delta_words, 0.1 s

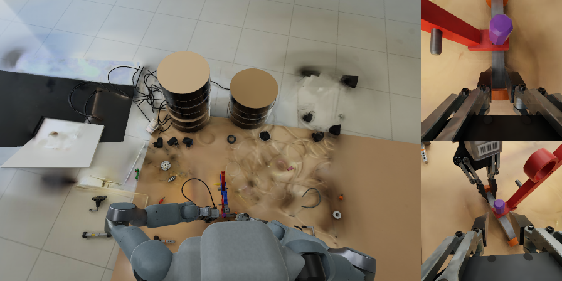R 106 1425 140, -64 71 28, 38 -2 92, 33. L 31 1500 158, 51 86 3, 5 0 -100, 18. Camera 1517, 0 92 40, 100 0 0

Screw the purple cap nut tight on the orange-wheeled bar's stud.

R right 5 up 3 away 11 ccw 9 open 1 L right 0 tipaway 0 close 18
